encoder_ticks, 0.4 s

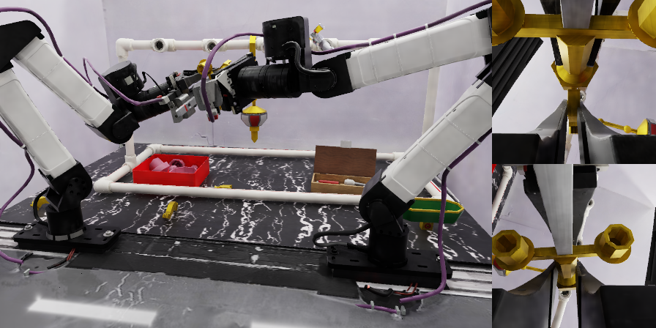R joints 77 54 37 11 17 -105, 156 14 316, 49 86 -10, -21 23 95, 20. L joints -38 67 17 76 38 79, 210 45 318, 19 -92 35, 18 -32 -93, 12. Camera -589 -155 383, 94 15 -31, 16 -99 0
2927,2661,2468,2177,2238,857,20,1614,2807,2237,2914,2476,2951,12

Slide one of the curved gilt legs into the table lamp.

2928,2660,2467,2174,2243,860,6,1602,2796,2231,2898,2459,2964,0
